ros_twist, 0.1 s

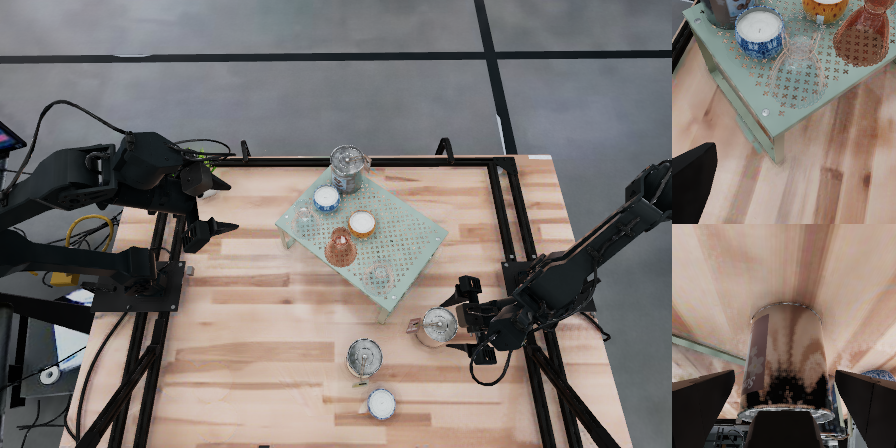R -100 -235 70, -2 63 -78, -100 -5 -1, 80. L 69 213 312, 20 -67 -72, -96 -27 -1, 79. Camera -255 10 934, 42 1 -91, 0 -100 0

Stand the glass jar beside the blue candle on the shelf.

right_twist: {linear: {x: 0.001, y: 0.048, z: -0.013}, angular: {x: 0.00, y: 0.00, z: 0.00}}
right_gripper: {position: 0.080}
left_twist: {linear: {x: 0.000, y: 0.000, z: 0.000}, angular: {x: 0.00, y: 0.00, z: 0.00}}
left_gripper: {position: 0.080}
